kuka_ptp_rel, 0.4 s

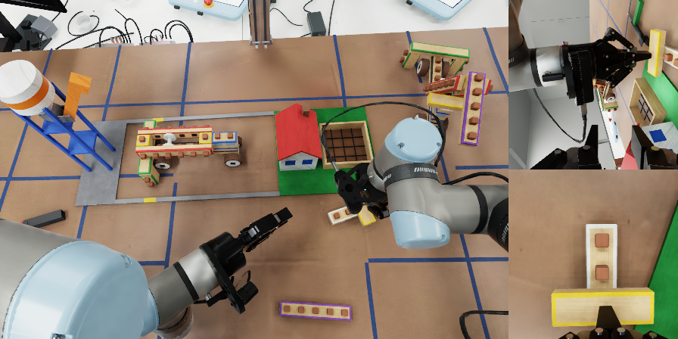R joints 89 -81 127 -135 -89 250, 444 -248 52, 0 0 -100, 95 32 0, 0. L joints -106 -125 -146 76 52 105, 374 -45 185, 56 -80 -20, -3 22 -97, 32. Camera 192 -19 828, 41 5 -91, 0 -100 -5

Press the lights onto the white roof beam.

R: PTP_REL {A1 -0.04, A2 0.44, A3 0.25, A4 -0.69, A5 0.00, A6 -0.03}
R: GRIP(0.2)
